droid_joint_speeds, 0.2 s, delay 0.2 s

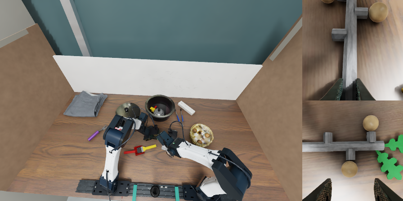R joints 46 87 44 -28 26 51, 260 -85 70, 52 -9 -85, -16 -99 1, 42. L joints -20 122 65 -20 47 73, 323 5 15, -10 -75 -66, -99 14 -1, 14. Camera -84 45 882, 67 1 -74, 5 -100 2

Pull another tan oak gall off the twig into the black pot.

[-0.02, 0.16, -0.10, 0.26, 0.00, -0.06, 0.53, 0.00, 0.01, 0.02, -0.04, 0.01, 0.00, 1.00]
